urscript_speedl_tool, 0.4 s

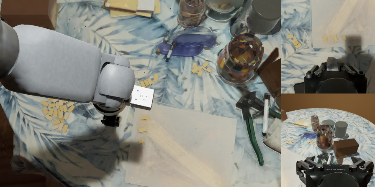R 363 855 165, -22 56 80, 96 -1 27, 102. L -62 993 233, 0 100 0, -19 0 -98, 30. Camera 1041, 0 96 29, 100 0 0

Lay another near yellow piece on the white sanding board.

speedl(in_tool([0.000, 0.000, 0.000, 0.00, 0.00, 0.00]), a=5) # right
rq_move(0) # right
speedl(in_tool([-0.107, 0.037, 0.000, -0.01, -0.01, 0.09]), a=5) # left
rq_move(178) # left
